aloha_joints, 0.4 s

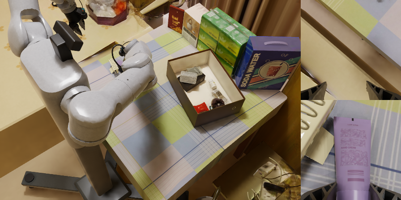R joints -17 -111 -40 -40 66 16 27, 396 260 26, 6 48 -88, 97 18 16, 27. L joints 116 47 -50 -103 -76 -7 -25, 283 485 172, 21 -7 -98, -76 -65 -12, 39. Camera -116 -616 1174, 35 45 -82, 80 -60 0
[2.020, 0.825, -0.881, -1.806, -1.332, -0.127, -0.428, 0.47, -0.299, -1.932, -0.695, -0.691, 1.151, 0.286, 0.478, 0.33]

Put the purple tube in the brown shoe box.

[2.020, 0.825, -0.881, -1.806, -1.332, -0.127, -0.428, 0.48, -0.045, -1.645, -0.553, -1.195, 1.234, 0.474, 0.336, 0.00]
